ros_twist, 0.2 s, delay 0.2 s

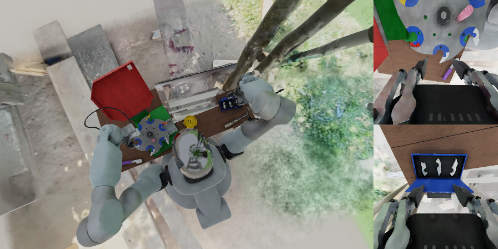R 302 -434 512, 11 -2 -99, 15 99 0, 70. L 254 299 605, 0 0 -100, -98 -18 0, 59. Camera 51 23 1626, 17 -7 -98, -37 -93 0

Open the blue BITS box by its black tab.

right_twist: {linear: {x: 0.047, y: -0.007, z: -0.003}, angular: {x: 0.00, y: -0.10, z: -0.08}}
right_gripper: {position: 0.070}
left_twist: {linear: {x: 0.000, y: 0.000, z: 0.000}, angular: {x: 0.00, y: 0.00, z: 0.00}}
left_gripper: {position: 0.060}
